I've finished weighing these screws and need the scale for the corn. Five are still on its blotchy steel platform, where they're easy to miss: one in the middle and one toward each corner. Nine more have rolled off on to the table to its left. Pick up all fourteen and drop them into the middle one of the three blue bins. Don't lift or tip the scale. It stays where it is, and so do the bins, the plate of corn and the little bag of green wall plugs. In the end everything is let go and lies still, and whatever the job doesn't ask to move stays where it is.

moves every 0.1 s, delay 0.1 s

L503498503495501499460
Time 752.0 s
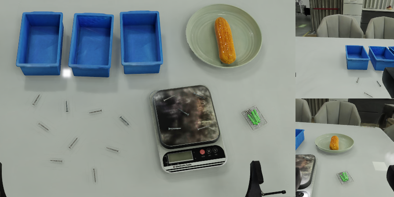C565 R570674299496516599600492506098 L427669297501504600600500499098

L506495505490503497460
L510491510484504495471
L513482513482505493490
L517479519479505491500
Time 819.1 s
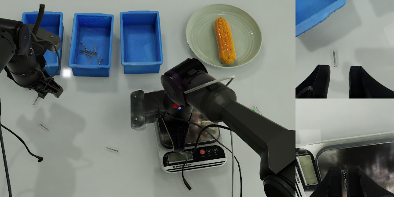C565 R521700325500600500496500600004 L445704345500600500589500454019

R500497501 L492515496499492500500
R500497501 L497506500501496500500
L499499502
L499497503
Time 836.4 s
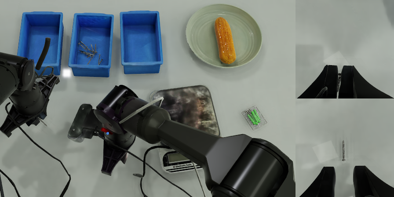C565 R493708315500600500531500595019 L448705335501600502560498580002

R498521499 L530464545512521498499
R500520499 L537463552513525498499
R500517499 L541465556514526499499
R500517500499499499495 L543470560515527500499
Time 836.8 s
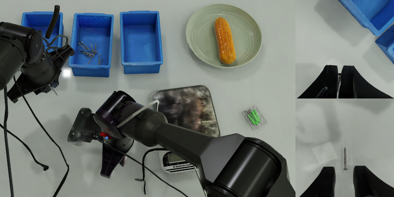C565 R493713314500600500531500595019 L458693352505599516578486561002

R500518500499499499495 L546473562516527500499
R500516500499499499489 L544486561517525500499
R500515500499499499492 L542497557517523500499
R501515500499500499491 L533511545516519500499
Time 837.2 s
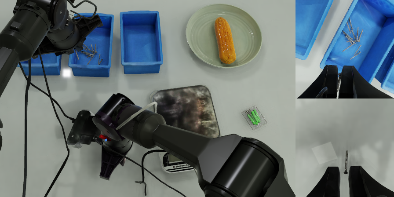C565 R492714314500600500530500595004 L470690371510596526592481535002

R501515501499500499495 L527518535515516500499
R502514501 L519508524513510499519
R502514501 L514494517511506497519
R502514501 L510485512509503497512
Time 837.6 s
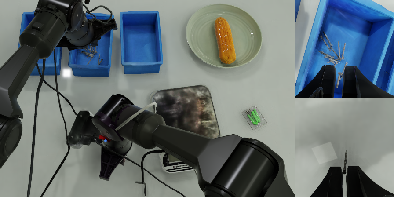C565 R492714314500600500530500595003 L475700377512595530596481522019

R502514501 L509483510509502497500
R502514501 L509483510508501497500
R502514501 L509483510508501497500
R502504501 L505473506508503498500
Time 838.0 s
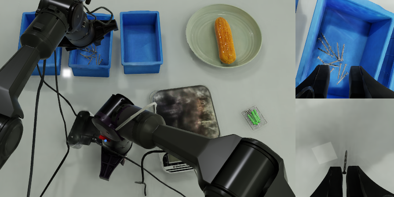C565 R492714314499600500530500595003 L475700377512594531596481521020

R502494501 L502464503507504499500
R502485501 L494454493506506500500
R501476502 L485445485505507501500
R500479502 L474446474503507503500
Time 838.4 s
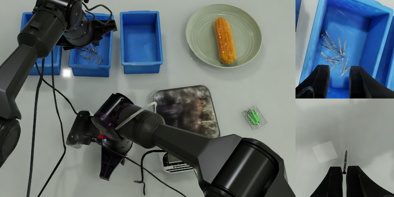C565 R492711313501600499530501595003 L473693374511595529597484516020

R500486502 L463454466501507504500
R500494502 L454467457499506505500
R500497502 L450478451498506505500
R500497503 L447489447497505505540
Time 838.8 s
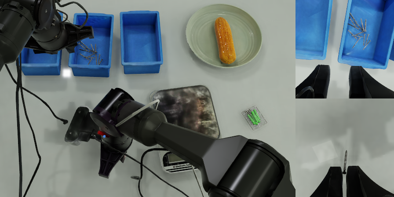C565 R492708313500600499530501595003 L458683359507597523599491510020

R500497503 L445496446496504505540
R500497503 L445503446495503504540
R500497502 L446508447494502504540
R500497502 L449513450493501503532
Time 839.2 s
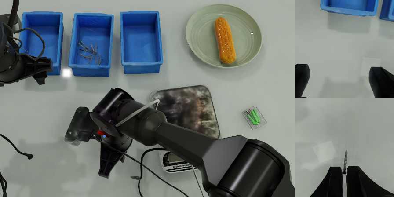C565 R492708314500600499530501595003 L439682338502599513600497507082

R500498502 L452516452493499502516
R500498502 L458518457493498501500
R500498502 L462519461492497500500
R501499502 L470518469493497500500
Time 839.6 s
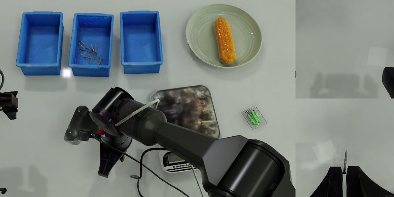C565 R492708314500600499530501595003 L423686321500600504599500510097

L476517475494497499500
L487512486496498499500
L495509495
L500506500
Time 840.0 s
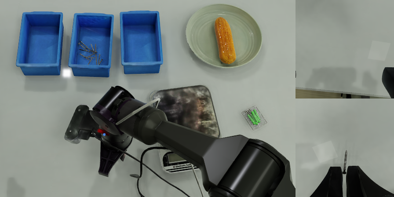C565 R492708314500600499530501595003 L417689315500600500599500513097

L501506502
L502506502
L502506502
L502506502
L502506502
L501506502
L501506501
L501505501
L501505501
L501505502
L501505502
L501505502
L501504502
L501504502
L501504501
L501504501
L501504501
L501504501
L501504501
L501503501
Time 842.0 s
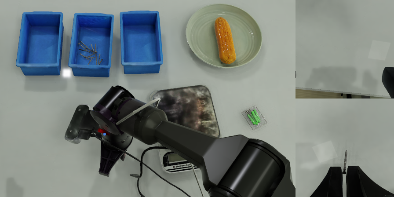C565 R492708314500600499530501595003 L417690315500600499599500513097

L501502501
hold
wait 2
R496492511503503503497
R492484523506506507497
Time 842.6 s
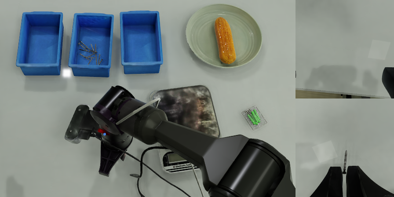C565 R492707315500600499530501595003 L417690315500600499599500513097

R488476539510509511497
R485470550512512514497
R481466560515513517497
R479464567517514519497
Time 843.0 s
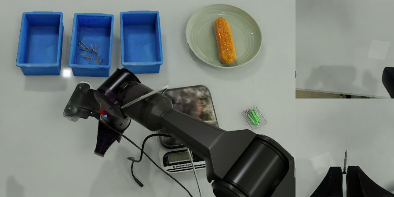C565 R488699328488599510540495592003 L417690315500600499599500513097

R478466572518514520497
R477468576518514521497
R477470578519514521497
R476471578520513522497
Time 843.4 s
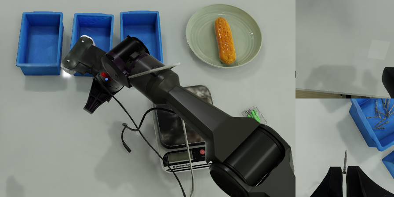C565 R482691351473592529554490583003 L417690315500600499599500513097

R477478573520512521497
R477483569519510520497
R480492557518508519497
R483497547517506517497
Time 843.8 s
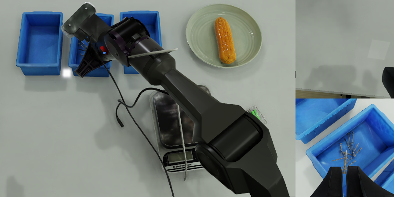C565 R477693371464582545565488575003 L417690315500600499599500513097

R486490531514504514517
R489482519511503511517
R491476511509502509511
R492475509508501508500
